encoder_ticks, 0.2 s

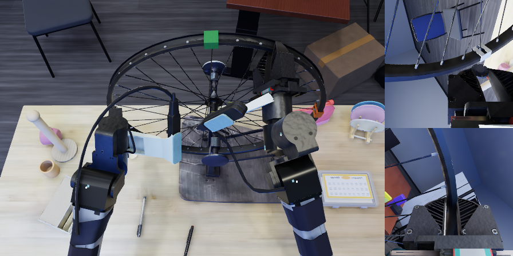R joints 19 98 129 -15 17 -73, 456 -139 635, 96 3 29, -26 -39 88, 18. L joints -12 88 116 -61 -21 84, 412 224 414, 84 20 -50, -51 1 -86, 28. Camera 7 1 1117, 48 3 -88, 2 -100 -3
2269,3158,3520,1880,2245,1223,18,1906,3047,3371,1355,1805,2999,28

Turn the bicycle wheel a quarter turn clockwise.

2237,3107,3417,1949,2225,1307,14,1906,3047,3371,1355,1805,2999,22
